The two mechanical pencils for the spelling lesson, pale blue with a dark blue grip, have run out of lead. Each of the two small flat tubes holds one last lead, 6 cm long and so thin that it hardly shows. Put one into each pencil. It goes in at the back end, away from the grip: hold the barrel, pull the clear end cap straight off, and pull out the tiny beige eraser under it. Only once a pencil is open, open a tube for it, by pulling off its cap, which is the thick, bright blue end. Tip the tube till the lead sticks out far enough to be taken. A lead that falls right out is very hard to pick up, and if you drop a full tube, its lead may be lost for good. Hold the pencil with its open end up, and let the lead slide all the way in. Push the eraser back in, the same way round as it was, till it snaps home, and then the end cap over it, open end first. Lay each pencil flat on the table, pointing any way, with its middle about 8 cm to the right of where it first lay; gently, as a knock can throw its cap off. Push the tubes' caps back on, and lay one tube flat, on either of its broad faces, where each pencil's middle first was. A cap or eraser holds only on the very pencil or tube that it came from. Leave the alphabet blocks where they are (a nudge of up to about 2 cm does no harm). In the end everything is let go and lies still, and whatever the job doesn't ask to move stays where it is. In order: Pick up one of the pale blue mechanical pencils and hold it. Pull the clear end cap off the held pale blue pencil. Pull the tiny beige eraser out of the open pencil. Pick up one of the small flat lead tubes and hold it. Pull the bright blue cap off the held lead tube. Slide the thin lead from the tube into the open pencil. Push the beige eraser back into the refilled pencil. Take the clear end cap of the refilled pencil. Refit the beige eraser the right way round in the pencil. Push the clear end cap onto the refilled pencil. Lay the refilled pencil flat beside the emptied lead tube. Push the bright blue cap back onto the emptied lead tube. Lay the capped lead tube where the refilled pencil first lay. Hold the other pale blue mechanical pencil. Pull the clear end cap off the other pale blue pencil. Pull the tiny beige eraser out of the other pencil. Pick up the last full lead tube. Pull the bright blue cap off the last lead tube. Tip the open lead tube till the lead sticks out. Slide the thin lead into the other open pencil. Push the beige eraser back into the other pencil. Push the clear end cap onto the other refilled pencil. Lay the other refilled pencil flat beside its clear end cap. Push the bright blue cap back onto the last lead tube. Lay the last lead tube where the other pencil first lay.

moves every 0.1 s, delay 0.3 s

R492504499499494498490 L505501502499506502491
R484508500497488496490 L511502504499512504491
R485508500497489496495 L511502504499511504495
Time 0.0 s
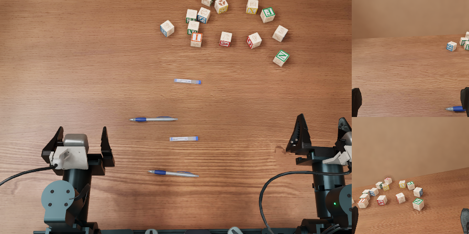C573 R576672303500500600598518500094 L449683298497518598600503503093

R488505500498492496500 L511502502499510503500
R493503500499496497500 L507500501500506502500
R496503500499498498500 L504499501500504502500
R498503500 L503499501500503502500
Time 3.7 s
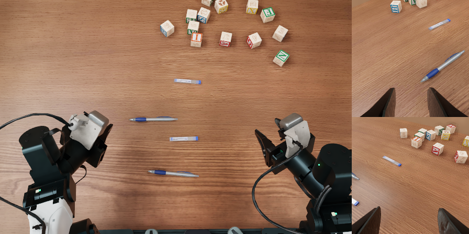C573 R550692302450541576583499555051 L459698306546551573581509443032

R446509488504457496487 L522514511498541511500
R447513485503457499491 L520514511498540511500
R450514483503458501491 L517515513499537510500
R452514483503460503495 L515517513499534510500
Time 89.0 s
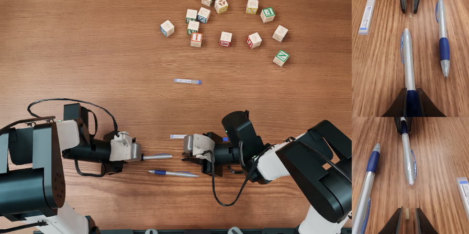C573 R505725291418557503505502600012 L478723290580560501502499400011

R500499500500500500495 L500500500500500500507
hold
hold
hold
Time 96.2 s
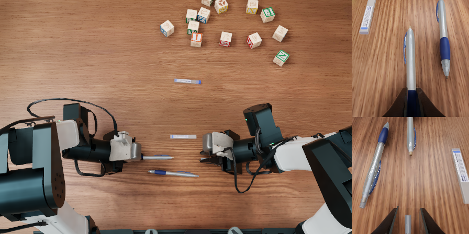C573 R517724290419558497500505600021 L478723290580560501502499400010

R507494498502499503500
R504493497502498503500
R502493496501498503500
R502493497501499503500
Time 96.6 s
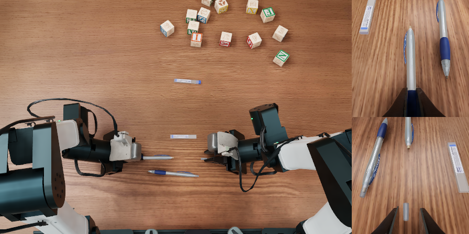C573 R520724291419558498501504600021 L478723290580560501502499400010

R502493498502499503500
R502493498501499503500
R501495498
R500497498
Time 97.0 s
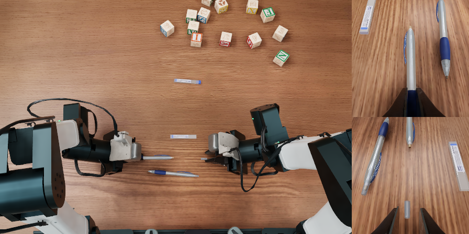C573 R520724291418558498500504600021 L478723290580560501502499400010

R500499498
hold
hold
hold
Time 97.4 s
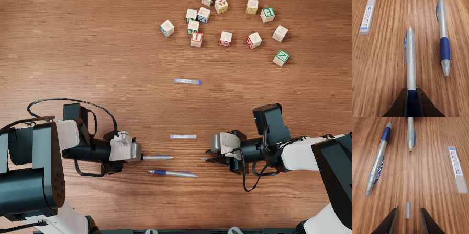C573 R520722290417556498499503600021 L478723290580560501502499400010

hold
R499502501
R496503502
R495506501
R495509501
R497511497497500498500
R498512495496500498500
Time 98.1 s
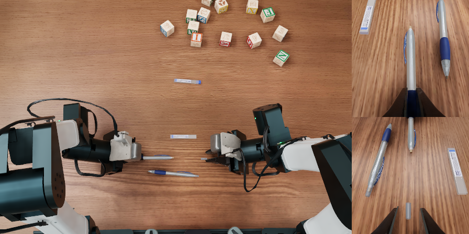C573 R520722290417555498499502600021 L478723290580560501502499400010

R498509496497500498500
R498509496497500498500
R498508496497500498500
R498508496497500498500
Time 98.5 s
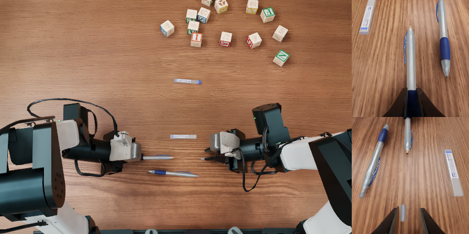C573 R519722292416555499499500600021 L478723290580560501502499400010

R499506498
R500504500
R500502501
hold
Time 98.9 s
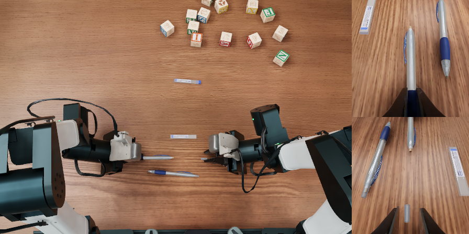C573 R519724291417555498499502600021 L478723290580560501502499400010

hold
hold
hold
R499500501501500500495
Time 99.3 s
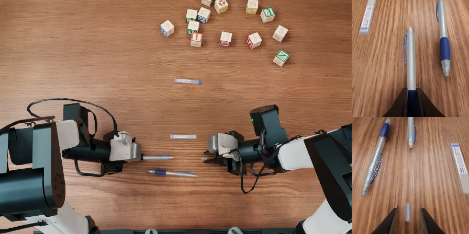C573 R519725290417556497499503600021 L478723290580560501502499400010

R499500501501500500495
R500500500500500500495
R500500500500500500495
R500500500500500500495
R500500500500500500495
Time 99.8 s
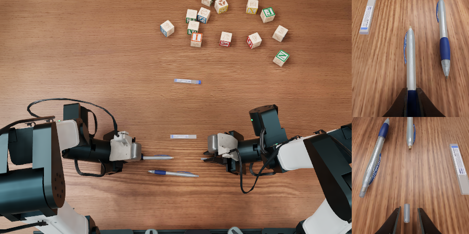C573 R519725291417556498499503600017 L478723290580560501502499400010

R500500500500500500495
R500500500500500500495
R500500500500500500495
hold
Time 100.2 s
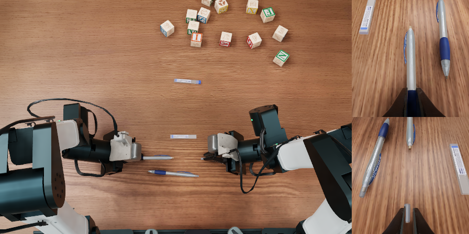C573 R519725291417556498499503600007 L478723290580560501502499400010

hold
hold
R500500500500500500508
hold
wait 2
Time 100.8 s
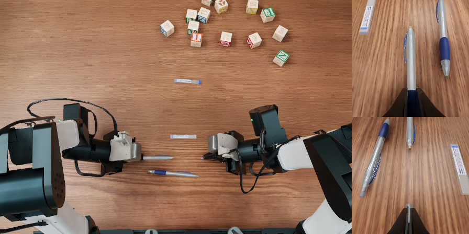C573 R519725291417556498499503600004 L478723290580560501502499400010

R501497499499501497500 L500500500500500500514
R501495498497502494500 L500500500500500500506
R492492500499502482500
R482490505502501470500
